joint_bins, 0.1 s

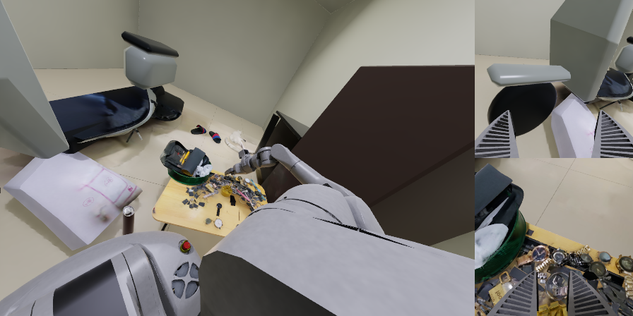R joints -113 -63 62 -102 93 -57 -17, 347 -647 109, 46 -17 -87, -37 -93 -1, 42. L joints 122 -17 -12 -166 -19 28 -14, 347 259 234, 94 -3 -34, 9 -94 32, 119. Base. Head -52 45. Camera 38 -29 653, 39 -77 -51, -66 -62 43

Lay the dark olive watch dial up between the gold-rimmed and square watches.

135 116 120 147 144 129 117 89 128 128 128 128 128 128 128 253 128 128 128 128 128
